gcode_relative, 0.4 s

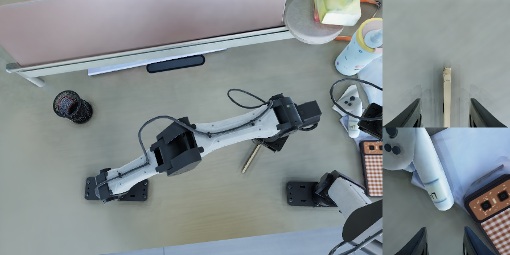R 178 -414 106, 13 -8 -99, -52 -85 0, 32. L 161 -143 30, -1 3 -100, -52 -86 -2, 42. Camera -7 -7 860, 24 10 -97, 3 -100 -10

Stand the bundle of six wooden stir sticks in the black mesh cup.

T1 G91 G1 X0.0 Y0.0 Z0.0 A0.0 B0.0 C0.0 S32.8
T2 G91 G1 X-0.6 Y2.0 Z-13.3
